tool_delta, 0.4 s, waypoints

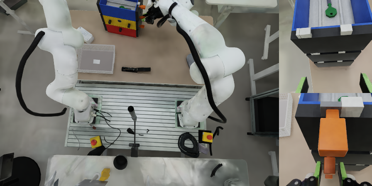R 29 956 736, -75 64 17, 22 0 97, 29. L -324 886 859, 66 74 -14, -21 0 -98, 82. Camera 1164, 0 98 22, 100 0 0

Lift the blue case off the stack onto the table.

R494500490500500500510 L524506541500500500500
